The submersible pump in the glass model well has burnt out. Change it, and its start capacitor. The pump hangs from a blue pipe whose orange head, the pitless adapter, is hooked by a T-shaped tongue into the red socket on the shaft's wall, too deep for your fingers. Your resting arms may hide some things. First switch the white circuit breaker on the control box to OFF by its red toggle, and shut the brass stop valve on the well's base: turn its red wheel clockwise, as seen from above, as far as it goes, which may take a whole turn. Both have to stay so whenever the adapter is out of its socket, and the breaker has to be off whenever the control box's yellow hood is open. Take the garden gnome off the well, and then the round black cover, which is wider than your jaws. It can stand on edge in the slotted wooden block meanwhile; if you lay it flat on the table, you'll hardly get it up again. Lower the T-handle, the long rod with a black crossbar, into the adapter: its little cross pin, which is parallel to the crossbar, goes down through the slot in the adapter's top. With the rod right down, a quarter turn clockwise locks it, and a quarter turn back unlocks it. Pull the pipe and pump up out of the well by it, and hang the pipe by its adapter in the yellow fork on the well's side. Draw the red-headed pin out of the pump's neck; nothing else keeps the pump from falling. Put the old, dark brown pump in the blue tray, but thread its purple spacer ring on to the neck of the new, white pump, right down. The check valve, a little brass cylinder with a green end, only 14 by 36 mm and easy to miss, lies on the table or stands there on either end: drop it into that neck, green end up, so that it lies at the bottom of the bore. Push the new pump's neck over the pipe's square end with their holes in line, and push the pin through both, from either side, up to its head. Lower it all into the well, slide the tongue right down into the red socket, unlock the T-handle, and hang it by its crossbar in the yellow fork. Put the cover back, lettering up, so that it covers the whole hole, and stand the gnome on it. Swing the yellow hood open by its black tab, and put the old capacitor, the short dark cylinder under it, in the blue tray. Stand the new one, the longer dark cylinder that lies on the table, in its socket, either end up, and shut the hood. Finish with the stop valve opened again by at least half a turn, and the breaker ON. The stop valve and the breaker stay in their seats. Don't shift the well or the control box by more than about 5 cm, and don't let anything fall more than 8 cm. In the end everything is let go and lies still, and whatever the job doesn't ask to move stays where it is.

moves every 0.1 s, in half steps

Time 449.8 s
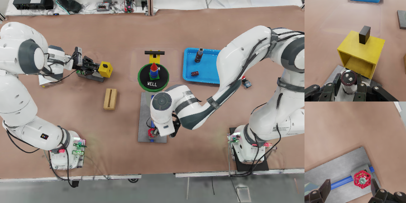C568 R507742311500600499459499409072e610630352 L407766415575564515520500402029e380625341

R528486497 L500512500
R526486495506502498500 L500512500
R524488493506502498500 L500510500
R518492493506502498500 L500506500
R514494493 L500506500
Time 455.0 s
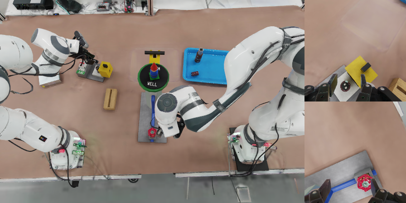C568 R511740311500600501458501409072e615625347 L411740415547586521558488420043e370613311

L543488472475458523500
L543492472477458523500
L539494473477458525500
L535496475477456525500
L533498481477456527500
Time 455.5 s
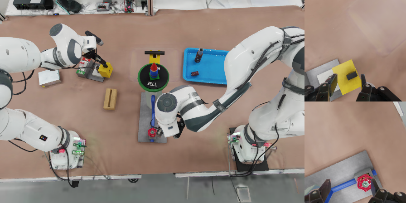C568 R511740311500600501458501409072e615625347 L421740411527595517579488440043e374612309

L532500487475456527500
L520500493481470519500
L516504501481472519500
L512510502481472519500
L512510502481472521500
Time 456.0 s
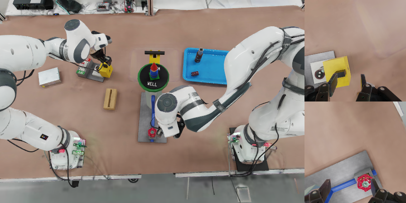C568 R511740311500600501458501409072e615625347 L428740409514598510590491458043e376613311

L508508504487480518500
L506506506489482516500
L504506504489484516500
L502504502487482518500
L506504502487482518500
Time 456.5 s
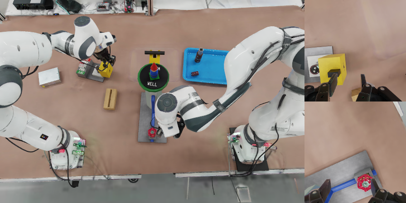C568 R511740311500600501458501409072e615625347 L431741408508600504594494468043e379614315

L508502502487482518500
L504504504491484516500
L498502506493490514500
L492502506498494512500
L488500504498496510500
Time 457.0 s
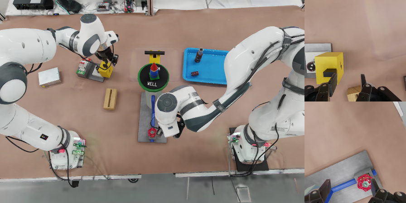C568 R511740311500600501458501409072e615625347 L433742408504600500596496474043e381615318

L488498502500496510500
L488498502500496510500
L488498502500496510500
L488498502500496510500
L488498502500496510500
L488498502500496510500
L488498502500496510500
L488498502500498510500
L488498502500498510500
L488498502500498510500
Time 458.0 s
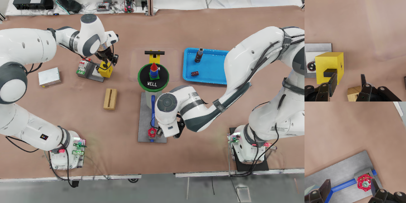C568 R511740311500600501458501409072e615625347 L433742408504600500596496474043e381615318

L488498502498498510460
L490498502498498510460
L490498502500496510460
L490498502500496510475
L490498502500498510489
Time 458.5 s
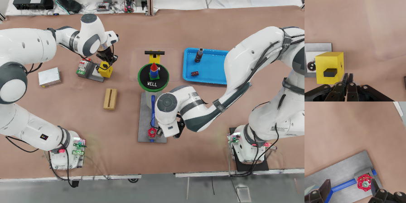C568 R511740311500600501458501409072e615625347 L433742408504600500597496474000e381615318

L488498502500498508500
L488498502500498508500
L488498502500498508500
L488498502500498508500
L488498502500498508500
L490498502500496508500
L492498502498498506500
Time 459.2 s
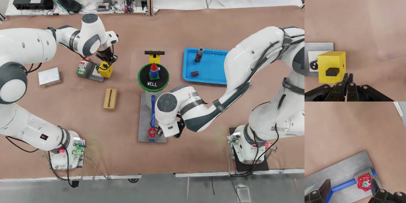C568 R511740311500600501458501409072e615625347 L432742408501600500597499475000e381615319

L496528502
L498560502
L492568504
L486568507
L470538511
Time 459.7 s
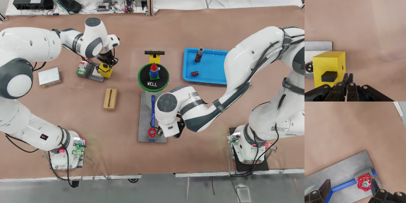C568 R511740311500600501458501409072e615625347 L431750408500600498597500475000e383617323

L455508514
L445486516
L437476516
L433474514506504498500
L430474511504504498500
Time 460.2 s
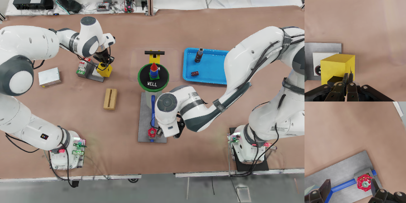C568 R511740311500600501458501409072e615626347 L424750412500600498597500477000e382617324

L426480507504504498500
L422486503
L422494497
L424500495
L428508493
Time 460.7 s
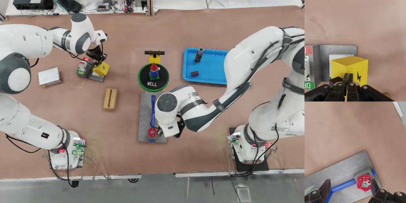C568 R511740311500600501458501409072e615626347 L413750416499600499597500478000e380617324

L430514493502506498500
L436520496502506498500
L442526496502506498500
L456522496504504498500
L464526497504504498500
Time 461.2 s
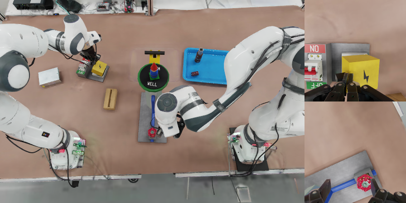C568 R511740311500600501458501409072e615626347 L404752417499600499597501477000e378617325

L470528497502504498500
L472530497502506498500
L474528499502506498500
L476528497502506498500
L480528497
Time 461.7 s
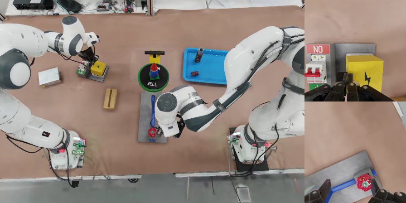C568 R511740311500600501458501409072e615626347 L400755418499600499597501477000e378618327

L480528497
L482528495
L484524495
L488518494
L490514494
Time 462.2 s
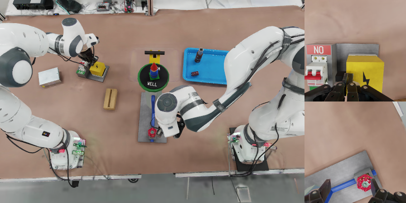C568 R511740311500600501458501409072e615626347 L399758418499600499597501477000e378618329

L490510494
L490508494
L492508494
L492508494
L490508494
L490508494
L492508494
L492508494
L490508494
L490508494
L492510494
L494512496502504496500
L494512496
L494512496
L494512496
L494510496
L494508494
L496508494
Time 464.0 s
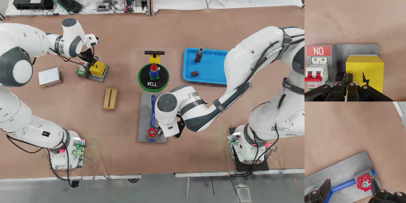C568 R511740311500600501458501409072e615626347 L398758418499600499597501475000e378618329

L496508492
L496508492
L496508492
L496508492
L496508492
L496508492
L496508492
L496508492
L494486492
L492466492
L470458487
L451452480
L429458469
L415466459
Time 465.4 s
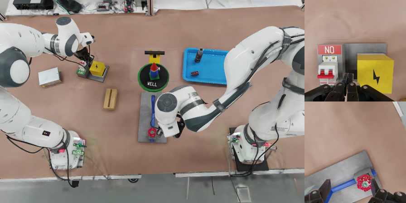C568 R511740311500600501458501409072e615626347 L391756419499600500597501475000e376618327

L414478453
L422486451
L445488460
L471500471
L489510480
